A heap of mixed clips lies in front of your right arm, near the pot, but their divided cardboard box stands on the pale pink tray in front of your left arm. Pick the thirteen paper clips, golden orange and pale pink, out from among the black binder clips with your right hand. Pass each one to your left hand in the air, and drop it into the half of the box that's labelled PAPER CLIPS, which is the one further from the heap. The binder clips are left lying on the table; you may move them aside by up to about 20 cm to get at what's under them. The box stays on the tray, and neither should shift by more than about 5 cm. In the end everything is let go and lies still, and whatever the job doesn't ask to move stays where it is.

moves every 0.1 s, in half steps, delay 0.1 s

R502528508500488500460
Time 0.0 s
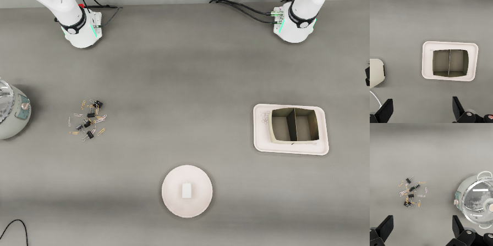C570 R353645325499600507400498505089e360589439 L625650328505600505400505501089e624587444

R505558518498476500460
R505570522498470500460
R507580532498466500460
R507580542496462500472
R507568542494464500480
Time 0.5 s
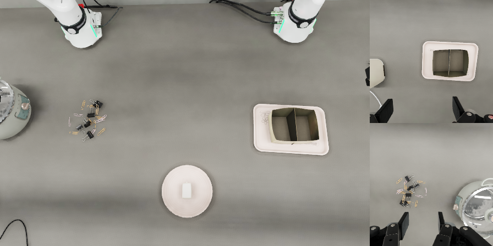C570 R354657326499600507400499491043e360589440 L625650328505600505400505501089e624587444

R506570546494462500492
R506572546494460502500
R505564542494464502500
R505570542494462502500
R503574542494460502500
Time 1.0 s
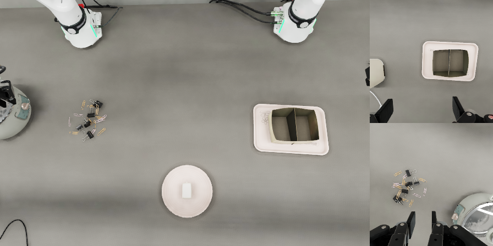C570 R355672331499600506405501469029e360587446 L625650328505600505400505501089e624587444

R501566538494464504500
R501570540494462504500
R501572540494460504500
R501564538494464502500
R501566540496462502500
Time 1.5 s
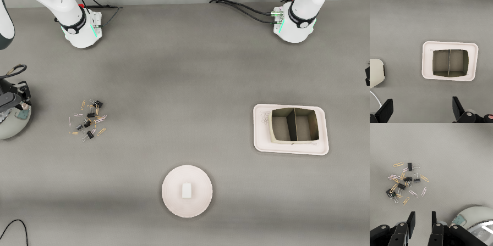C570 R357688336499600504414501449029e360587449 L625650328505600505400505501089e624587444

R501570540496460502500
R501562534494464502500
R499566536494462502500
R499570536494460502500
R499564532496462502500
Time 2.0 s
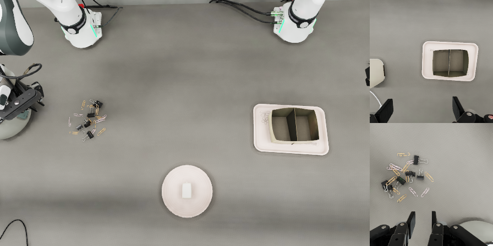C570 R358703341499600503427501431029e360587449 L625650328505600505400505501089e624587444

R499568532496462500500
R499574530496460500500
R499570526496464500500
R501578526498464500500
R503582526498462500500
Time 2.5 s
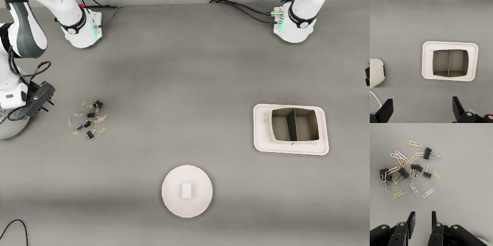C570 R358716347499600501445501417029e360587448 L625650328505600505400505501089e624587444

R505576520498464500500
R505580522498462500500
R505578522498464500500
R505574520498466498500
R504552514498476498500
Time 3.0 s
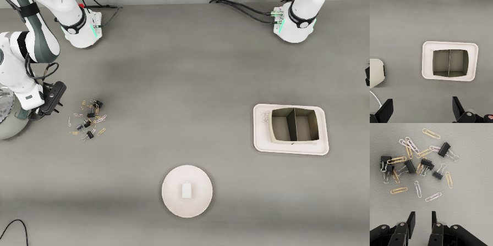C570 R359730351499600501463500407029e360588442 L625650328505600505400505501089e624587444

R504544512498480498500
R504536508498482498500
R506534510498484496500
R506532510498486496500
R506528508500488496500
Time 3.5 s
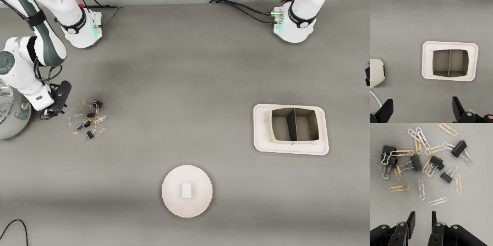C570 R359740354498600500478500403029e361590436 L625650328505600505400505501089e624587444

R506524506500490498500
R506520504498490498500
R508520504498490496500
R508520506498490496500
R508516506498494496500
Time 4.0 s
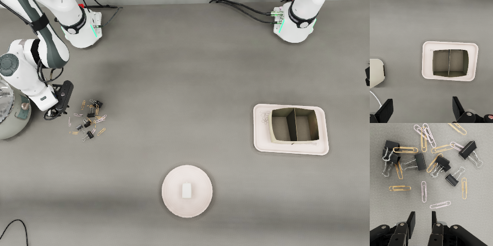C570 R359744355499600501484500401029e361591433 L625650328505600505400505501089e624587444

R506510504
R508506502
R508502502
R508500502
R508500502
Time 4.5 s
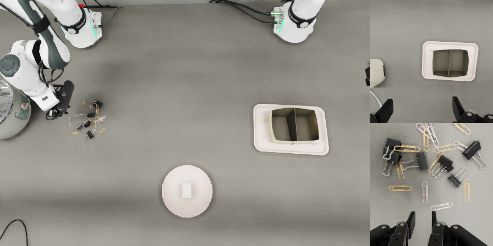C570 R359745355499600501486501401029e361591432 L625650328505600505400505501089e624587444

R506500502
R504500502
hold
hold
hold
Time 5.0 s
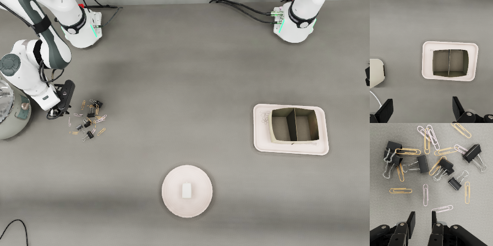C570 R360746355500600500486500401029e362591431 L625650328505600505400505501089e624587444

hold
R504520498500498500500
R508538498
R512552498500496502500
R514558498
R512548498
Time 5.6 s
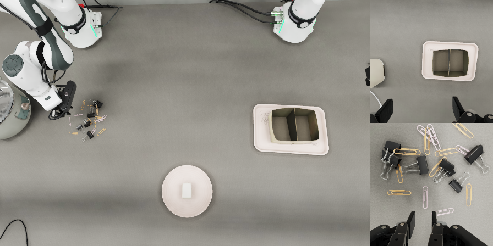C570 R361749356500600499487499401029e362592429 L625650328505600505400505501089e624587444

R510540496
R508532492
R508524490
R508522488
R508524488
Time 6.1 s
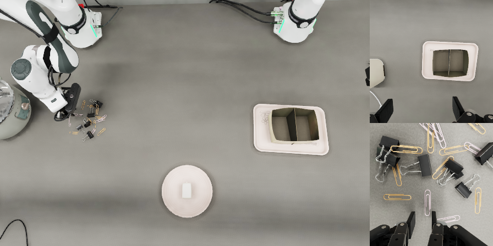C570 R362755357499600499488499401029e364595423 L625650328505600505400505501089e624587444

R508522486
R508522488
R506520488
R506518488
R506516488
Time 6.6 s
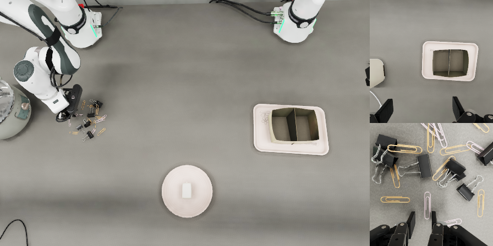C570 R362758357499600499488499401029e364596421 L625650328505600505400505501089e624587444

R506514488
R506512488
R506510488
R506510488
R506508488
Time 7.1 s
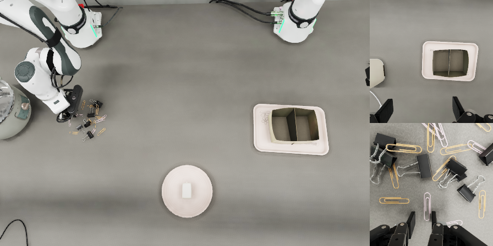C570 R362758357499600499488499401029e364597420 L625650328505600505400505501089e624587444

R504508490
R500506492
R498506498
R498506502
R500506504
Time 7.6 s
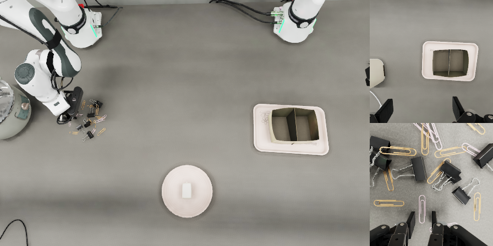C570 R363759355500600499488499401029e364597419 L625650328505600505400505501089e624587444

R500506504
R500506504
R500506504
R500506504
R500506504
R500506504
R500506504
R500504504
R500502504
R500502504504498500481
R500502504504498500481
R500502504502498500481
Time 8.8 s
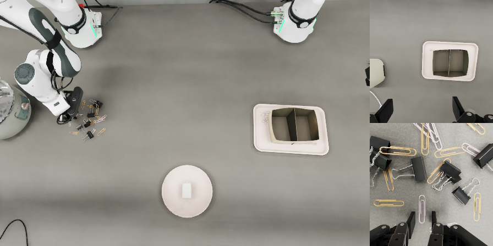C570 R363759354500600499488499401021e364598419 L625650328505600505400505501089e624587444

R500500500
R500500500
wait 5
R500496504500502500491
R500490508502502500491
R500474506500502500491
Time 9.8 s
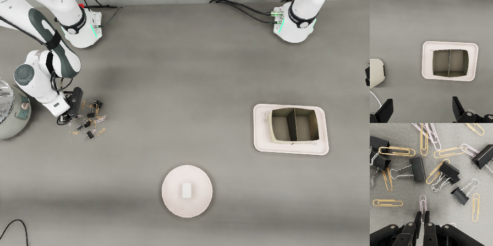C570 R363759354500600499489499401009e364597419 L625650328505600505400505501089e624587444

R500456506500502500492
R500432506500502500492
R500410506500502500492
R498418506
R494434506
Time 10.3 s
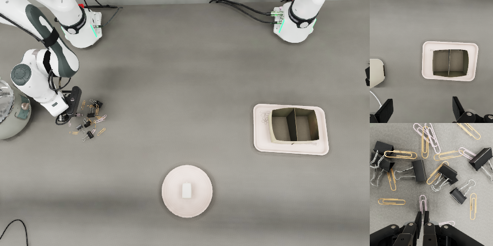C570 R363754354501600501489501401008e363596422 L625650328505600505400505501089e624587444

R492456510
R492474514
R493480516
R493482516
R494480514
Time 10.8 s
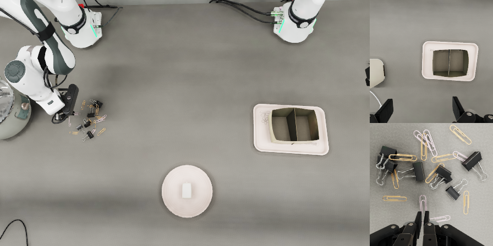C570 R363750353501600501489501401008e363594426 L625650328505600505400505501089e624587444

R498482512
R502486508
R504492504
hold
R500504498
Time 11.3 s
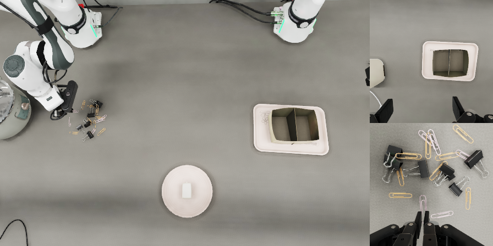C570 R363747355500600500488500401008e362592430 L625650328505600505400505501089e624587444

R498506496
R498506496
R498506496
R498506496
R498506496
R498506496
R498506496
R498506496
R498504496
R498502494
R500502492
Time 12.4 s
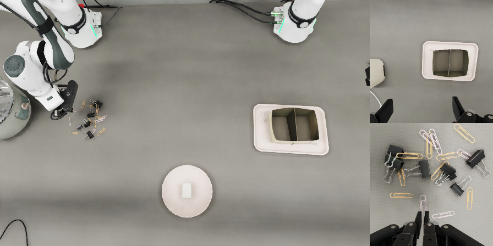C570 R363747356500600500488500401008e362592430 L625650328505600505400505501089e624587444

R500500494
R500500496
hold
hold
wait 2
R528496497498498496492 L474516503500500506460
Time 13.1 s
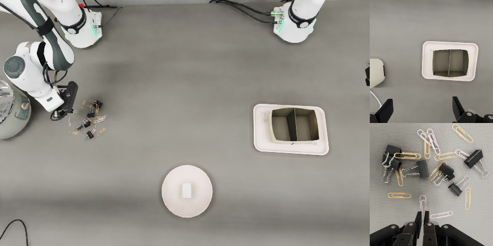C570 R363747355500600500488500401008e363592429 L625650328505600505400505501089e624587444

R556490494498498492492 L448530506500500514460
R584486491498498488492 L422544509499500520460
R576486491498500488492 L434538506499498516460
R584484493498500488492 L430540508497498518469
R588484495500500486492 L424538513497496520479
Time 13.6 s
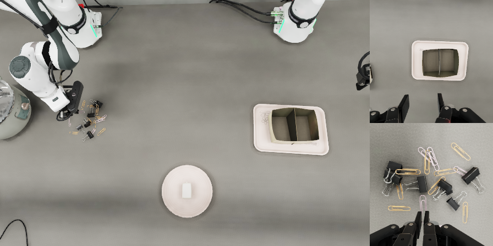C570 R370746353502600499490500401008e364592430 L618655328499600506400499502048e624587444

R600482495499500484492 L412542515497496522493
R582484497500500486492 L433530516497496518500
R584484499502500486492 L431530518497494518500
R586484499501500484492 L425532519497494520500
R598482497501498484492 L415536521495494522500
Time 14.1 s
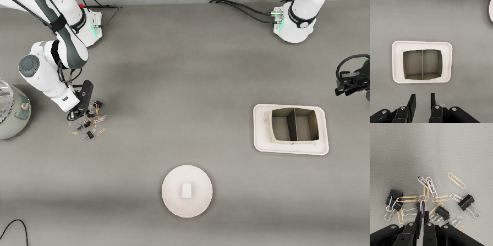C570 R384744351508600498490499401008e366592430 L604664329487599506401487502027e623587444

R580484497502498486492 L433526522497496518500
R584486497502498486492 L431528524497496518500
R588486497501498484492 L427528524497494520500
R600486497501498482492 L417532523495494522500
R582490499502498486492 L437524522495496518500
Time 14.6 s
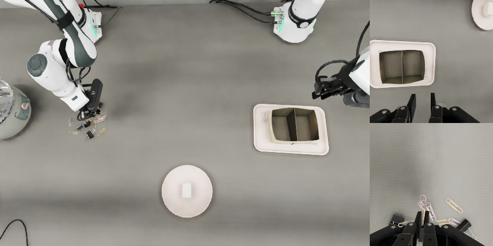C570 R398741350514599497491499400008e369592430 L591671330475597506403475501027e623587444

R584490497502498486492 L435526522495498518500
R588490497501498484492 L431526522495498520500
R600488497501498482492 L421532523495498524500
R584490497501498484492 L437524520495500518500
R586490497501498484492 L437528520495500518500
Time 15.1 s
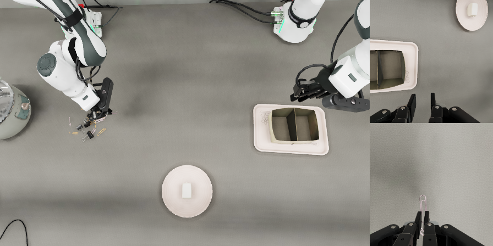C570 R410739349520598497492498400008e371593429 L579678332465594504406465499027e622587444

R590490497501498484492 L431528516495500520500
R600486495501496482492 L421534517495500524500
R584490497502496486492 L438528514497500518500
R586490497502496486492 L436534510497500518500
R590490497503498484492 L430538506497500520500
